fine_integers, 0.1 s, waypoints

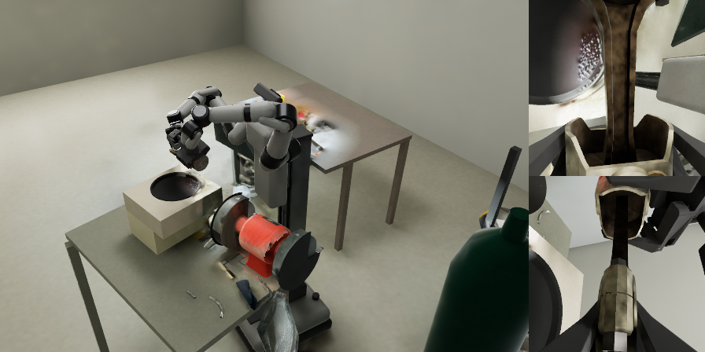R 433 -33 363, 29 95 -12, 25 4 97, 21. L 402 78 363, -30 -40 -87, -90 -19 40, 67. Base. Camera 911 1510 1316, -41 -72 -56, -87 49 0
43319,-3251,36289,6030,22369,20621,2142,40191,7789,36259,20914,-15770,62,6659,0,0,0

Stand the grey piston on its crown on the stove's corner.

43319,-3251,37084,5670,22740,19978,0,40242,7766,36230,20576,-15603,690,2568,0,0,0
